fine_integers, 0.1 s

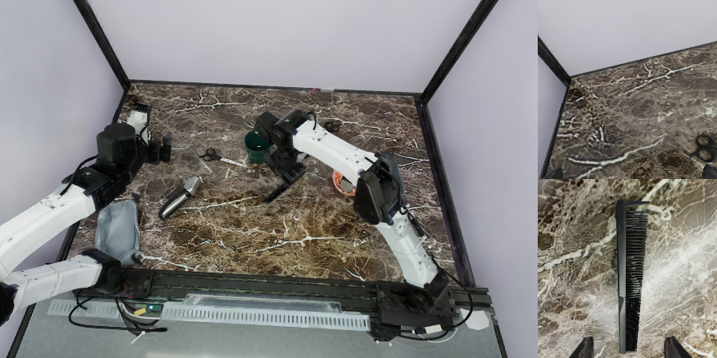R 320 -46 63, 0 0 -100, -69 -72 1, 49. L 351 321 219, 91 2 -42, -7 -98 -21, 91. Camera -121 -11 866, 48 1 -88, 5 -100 1
32002,-4579,6307,29116,-11659,-33,4878,35073,32058,21898,-25274,2616,-16049,9120

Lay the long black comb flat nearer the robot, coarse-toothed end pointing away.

31725,-4451,2977,29038,-11789,-46,4762,35082,32059,21923,-25268,2610,-16060,9120
